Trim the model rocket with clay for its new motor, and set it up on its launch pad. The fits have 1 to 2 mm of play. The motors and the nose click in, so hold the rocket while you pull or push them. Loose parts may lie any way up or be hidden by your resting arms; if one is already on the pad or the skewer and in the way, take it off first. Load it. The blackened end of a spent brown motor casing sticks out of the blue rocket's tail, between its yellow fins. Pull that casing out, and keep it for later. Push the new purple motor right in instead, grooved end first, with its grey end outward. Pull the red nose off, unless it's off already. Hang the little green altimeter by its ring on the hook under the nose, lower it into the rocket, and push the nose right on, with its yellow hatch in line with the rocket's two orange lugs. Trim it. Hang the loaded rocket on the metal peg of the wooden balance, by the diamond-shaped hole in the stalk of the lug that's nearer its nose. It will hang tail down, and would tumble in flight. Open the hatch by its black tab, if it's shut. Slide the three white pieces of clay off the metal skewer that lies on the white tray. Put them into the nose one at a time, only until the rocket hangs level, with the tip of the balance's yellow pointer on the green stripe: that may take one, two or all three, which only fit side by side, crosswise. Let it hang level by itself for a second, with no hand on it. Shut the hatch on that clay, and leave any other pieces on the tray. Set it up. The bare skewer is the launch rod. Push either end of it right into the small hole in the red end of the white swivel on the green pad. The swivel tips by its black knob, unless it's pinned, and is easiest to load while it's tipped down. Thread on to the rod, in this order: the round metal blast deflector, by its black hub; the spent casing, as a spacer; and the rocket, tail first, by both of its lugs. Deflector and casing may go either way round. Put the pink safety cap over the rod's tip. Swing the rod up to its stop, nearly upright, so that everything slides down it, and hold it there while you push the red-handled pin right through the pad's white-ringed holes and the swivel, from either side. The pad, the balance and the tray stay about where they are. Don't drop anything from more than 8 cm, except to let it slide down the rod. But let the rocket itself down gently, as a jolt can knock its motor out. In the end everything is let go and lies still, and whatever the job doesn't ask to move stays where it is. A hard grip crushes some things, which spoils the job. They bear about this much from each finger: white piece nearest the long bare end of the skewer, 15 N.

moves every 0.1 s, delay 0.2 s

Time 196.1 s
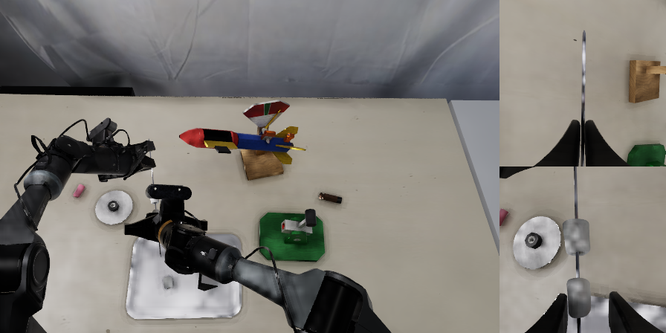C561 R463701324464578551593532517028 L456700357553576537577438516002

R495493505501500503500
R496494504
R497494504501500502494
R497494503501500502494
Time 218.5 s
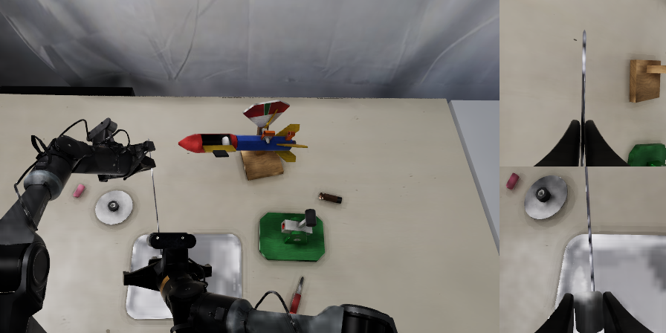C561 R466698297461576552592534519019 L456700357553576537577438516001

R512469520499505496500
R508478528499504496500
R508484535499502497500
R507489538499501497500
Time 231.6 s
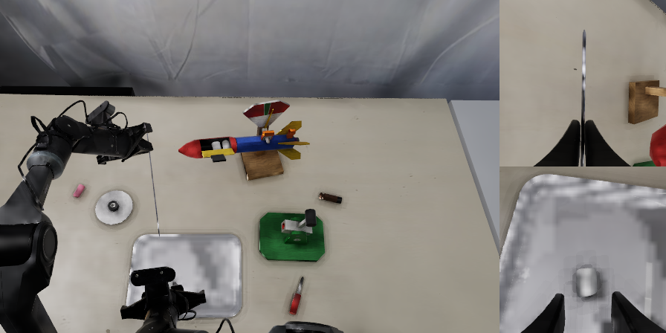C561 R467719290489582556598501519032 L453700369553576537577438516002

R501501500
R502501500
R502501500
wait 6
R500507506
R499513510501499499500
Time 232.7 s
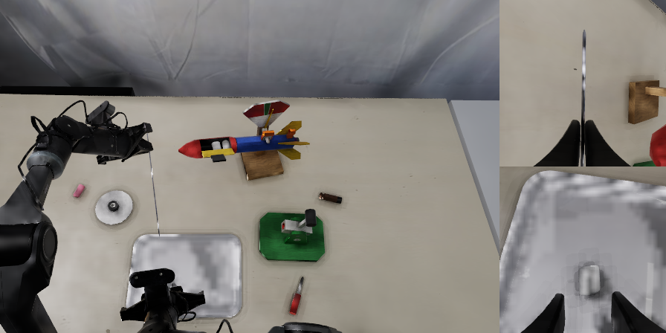C561 R467719290488582556598501520032 L453700369553576537577438516002

R499516512
R499515512
R499511510500500501496
R499509509
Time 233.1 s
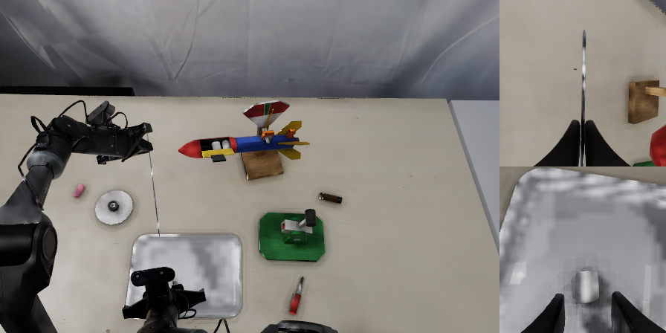C561 R467724292489582556598499521032 L453700369553576537577438516002

R499507508
R499507508
R499507508
R499507508
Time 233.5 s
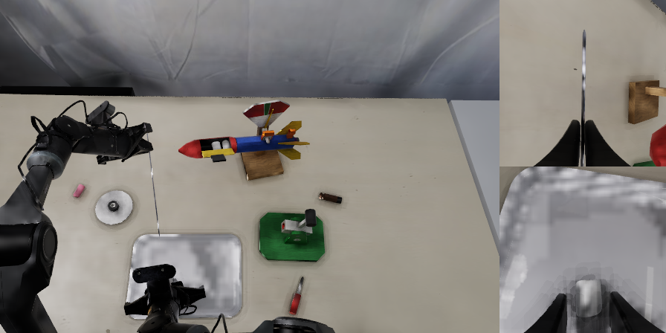C561 R467726294488582556598499521029 L453700369553576537577438516002

R498505506
R498502504
R498500503
R498499503
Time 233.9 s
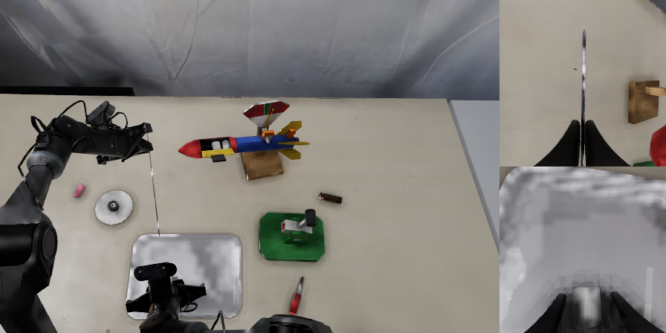C561 R467729296489582556598499521029 L453700369553576537577438516002

R498499503500500501495
R498498503500500501495
R498499502500500500495
R498499501500500500495
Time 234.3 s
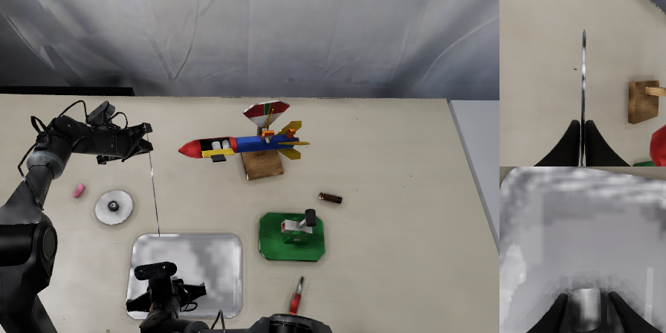C561 R467729296489582556598499521025 L453700369553576537577438516002

R499499500500500500495
R500499500500500500495
R500499500500500500495
R500499500500500500495
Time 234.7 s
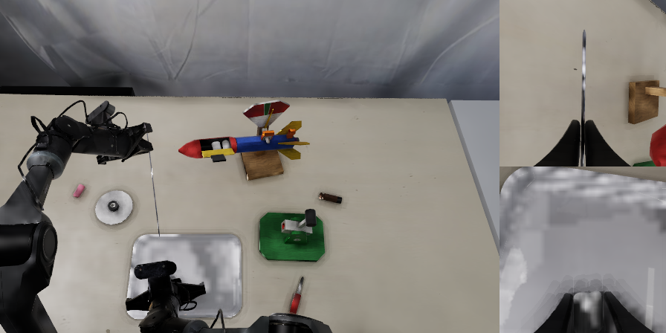C561 R467729296488582556598500521019 L453700369553576537577438516002

hold
hold
R500499500500500500507
hold
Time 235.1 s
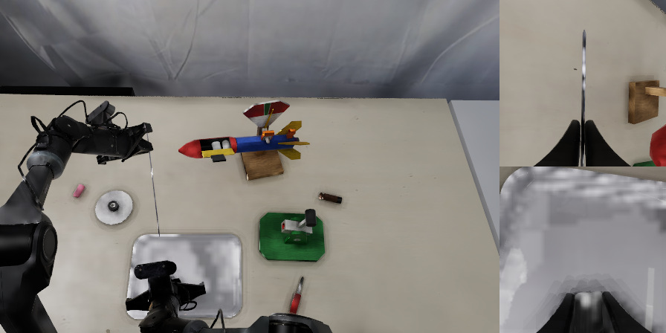C561 R467729296488582556598500521017 L453700369553576537577438516002

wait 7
R501488500
R501476500
R510465511499500502500
R519459522499500503500
R530458535499500504500
R536461540498500505500
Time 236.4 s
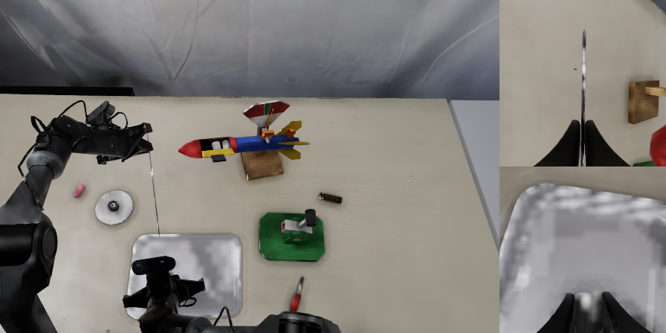C561 R468718299486582556598502521017 L453700369553576537577438516002

R537462542497499506500
R536462541497498507500
R535462540497497507500
R534462540497497507500
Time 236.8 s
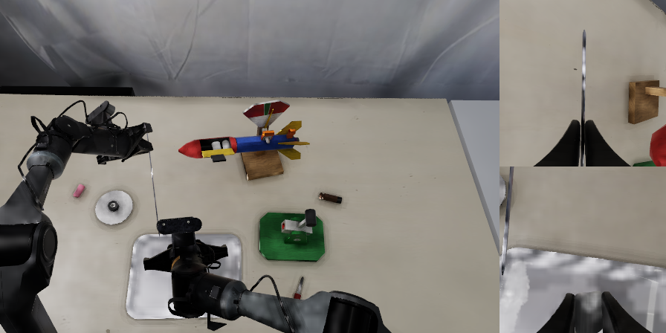C561 R480703315482582554598509519017 L453700369553576537577438516002

R533462540498497507500
R532461541498497507500
R525460545498498508500
R520459548499498508500
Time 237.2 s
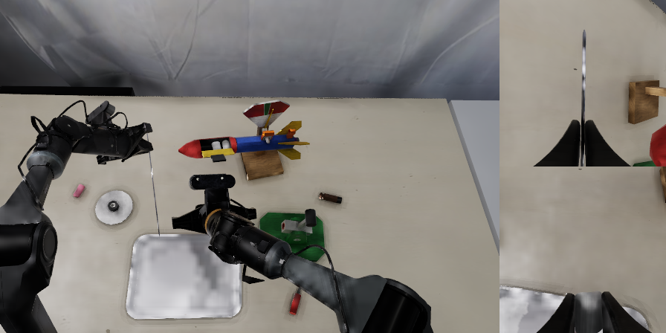C561 R493691330476583551597516519017 L453700369553576537577438516002

R512468545499498506500
R506479540498498504500
R501487537497498503500
R499494525497498501500
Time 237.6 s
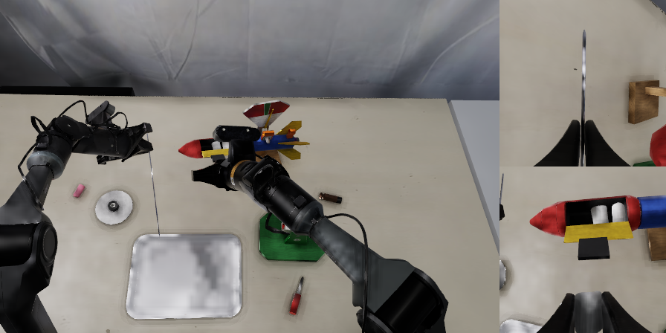C561 R498677347468580551595525520017 L453700369553576537577438516002

R495498527498499502500
R491501531
R490503534498499502500
R489511526
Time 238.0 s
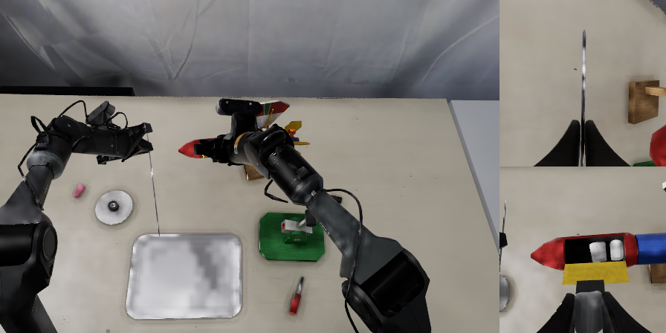C561 R497674357466580549594528520017 L453700369553576537577438516002

R488516518
R487517512499499501500
R488515509
R489512507
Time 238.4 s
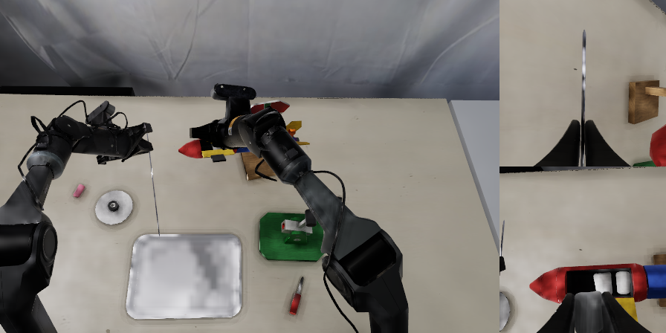C561 R494678365465581548594529520017 L453700369553576537577438516002

R489508506
R489506505
R489506505
R489506505
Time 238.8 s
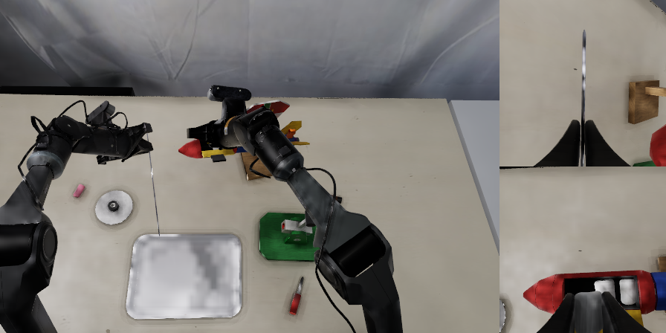C561 R492682367465581547594529520017 L453700369553576537577438516002

R489507505
R490505504
R492502503
R493500502
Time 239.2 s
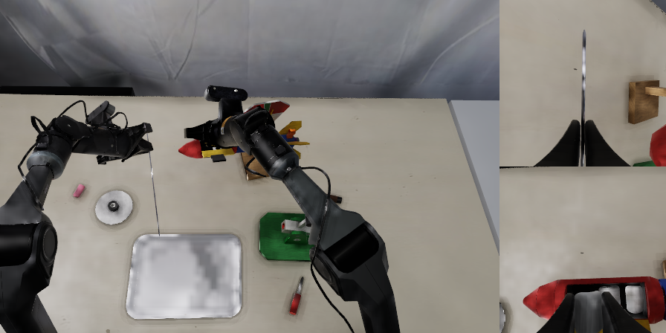C561 R491684368465581546594529520017 L453700369553576537577438516002

R494500501
R495501500
R495501500
R495501500
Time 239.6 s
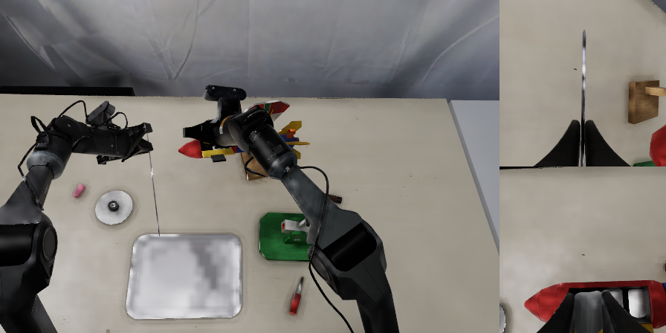C561 R490683368465581547593529521017 L453700369553576537577438516002

R496501500
R498501501
hold
hold
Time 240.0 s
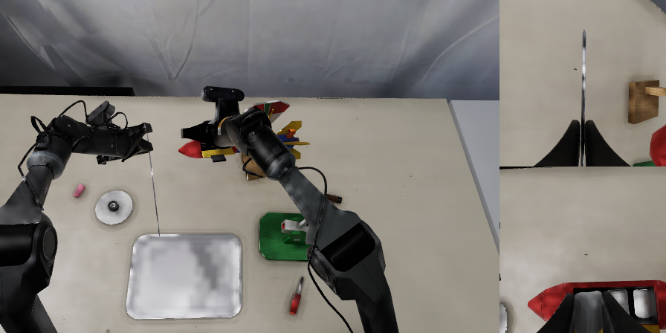C561 R489684368464581547593529521017 L453700369553576537577438516002

hold
hold
R500507500500501501500
R499513499
R498517498
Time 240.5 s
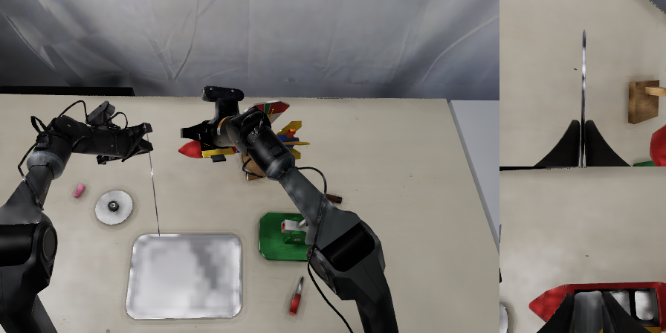C561 R489684369464580547593530521017 L453700369553576537577438516002

R497515498
R497511498
R498510499
R499511499
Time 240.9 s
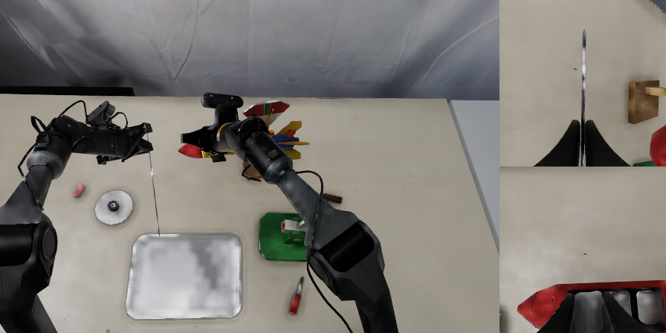C561 R488689368464580548593530520017 L453700369553576537577438516002

R499512499
R499509499
R499507498
R500504498
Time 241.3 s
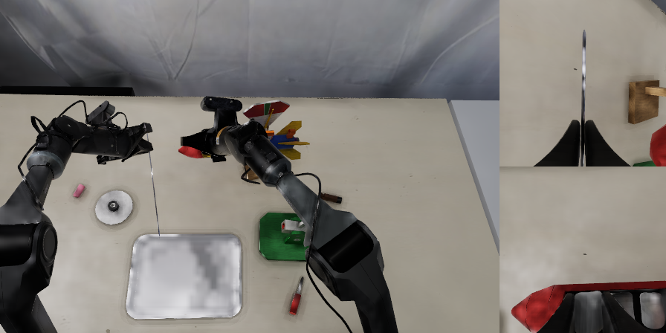C561 R488692369463580548593531520017 L453700369553576537577438516002

R500503498
R500503498499501499514
R500503498499501499506
R501503498
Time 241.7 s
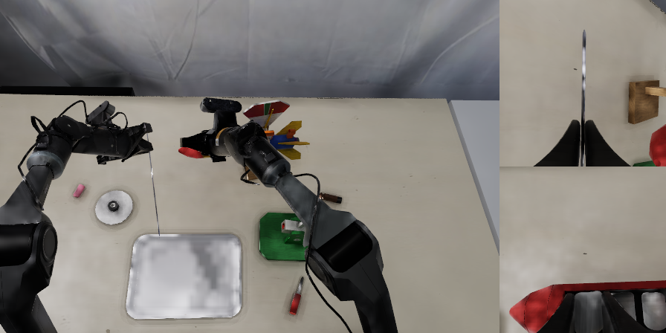C561 R487692368463580548593531520023 L453700369553576537577438516002

R501502499
R501502499
hold
hold
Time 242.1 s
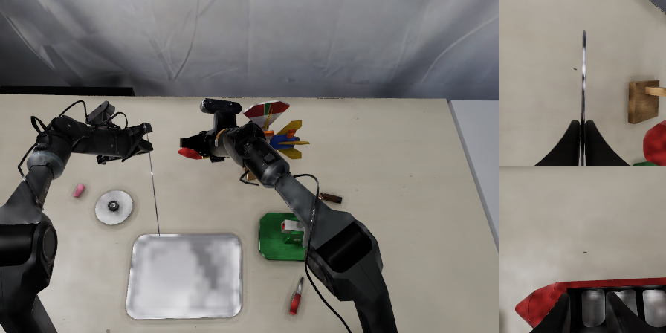C561 R487693368464580548593531519024 L453700369553576537577438516002

R502494499
R503487499
R505479498
R506471498
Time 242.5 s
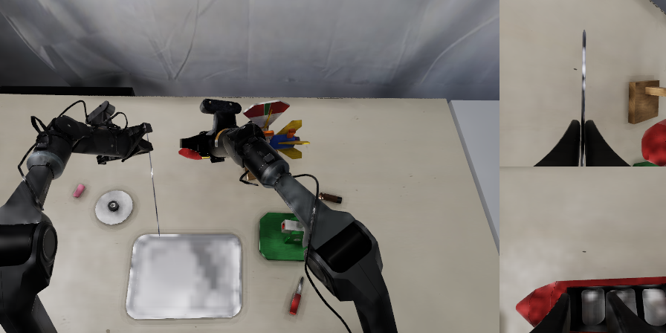C561 R488693368464581547593530519024 L453700369553576537577438516002

R509464495502500501509
R511458494502500501509
R509467497502500501505
R507479499
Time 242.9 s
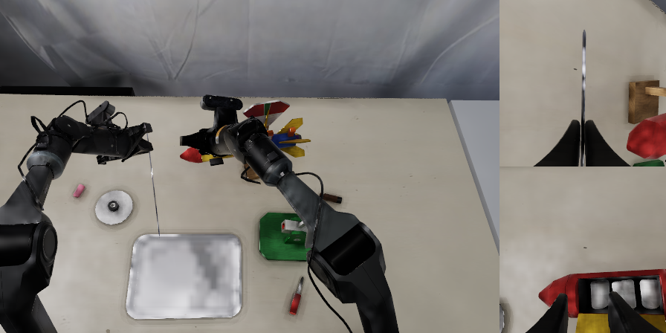C561 R489685366465581547593530519032 L453700369553576537577438516002

R505489501
R503492502
R503493502
R503493502
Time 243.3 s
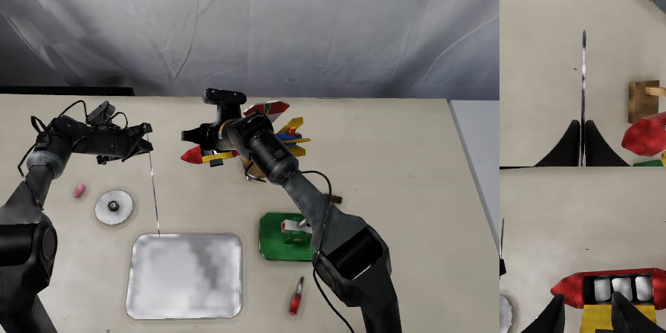C561 R490682365464581547593530519032 L453700369553576537577438516002

R503493502
R501494501
R500495500
R499497499
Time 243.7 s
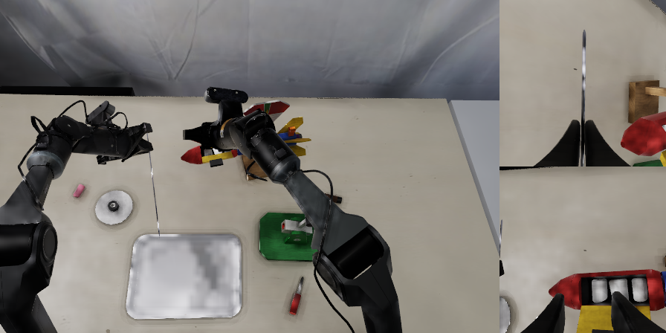C561 R491681366465581547593530519032 L453700369553576537577438516002

hold
hold
hold
hold
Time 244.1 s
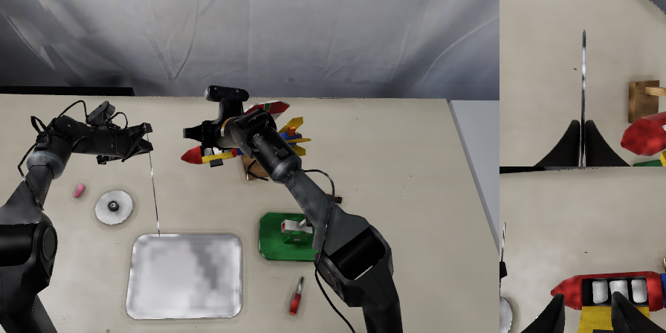C561 R491680366464580548593530519032 L453700369553576537577438516002

L496492487504505506500
L492484474508510511500
L489477466511515516500
L487472464512517517500
L487473463512517517500
L487475461511517517500
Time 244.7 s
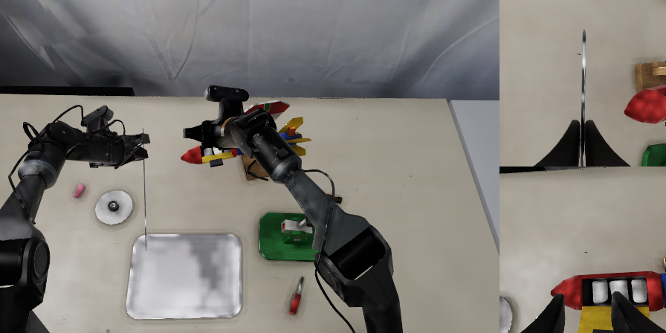C561 R491680366464580548593530519032 L451694359547580537586449501002

L489477462511517518500
L490479464511517518500
L495483468511517518500
L500487471511517517500
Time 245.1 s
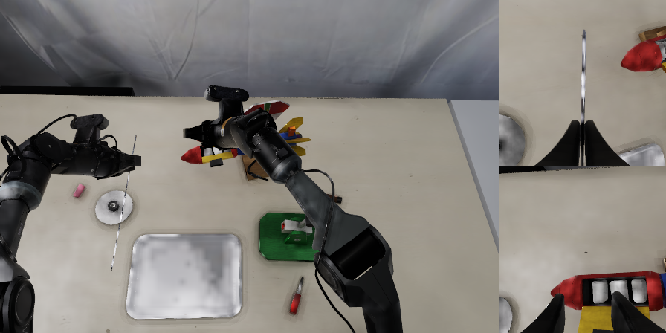C561 R491680366464580548593530519032 L447685346539584538592466480002

L508493474510517517500
L513496479511517517500
L518500486512517517500
L522503490513517517500
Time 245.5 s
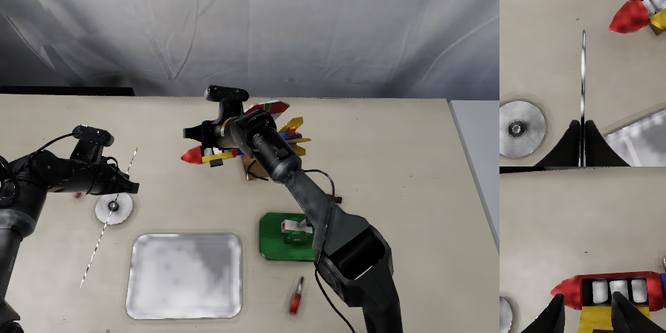C561 R491680366464580548593530519032 L448682336531587540591486460002

L527507494513517517500
L530509496514516517500
L532510498514516517500
L533510498514515516500
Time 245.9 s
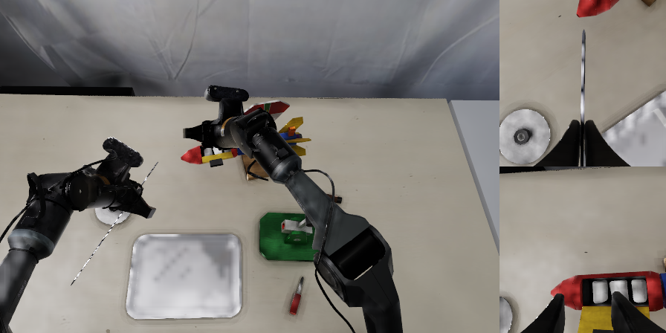C561 R491680366464580548593530519032 L457686333522587543581509442002

L533509499514515515500
L534509499513515515500
L534511499513516515500
L535513498512516515500
